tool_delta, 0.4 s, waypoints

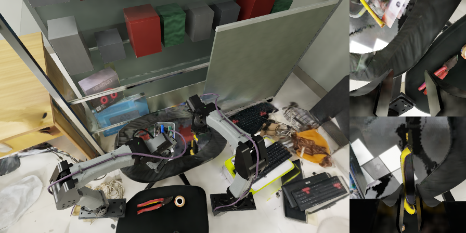R 126 861 481, 3 94 34, 99 2 -14, 17. L -77 849 305, 23 93 28, 75 2 -66, 49. Camera 1383, 1 83 56, 100 -1 0

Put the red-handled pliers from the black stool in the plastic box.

R502405487500502491483 L433557483484500539510
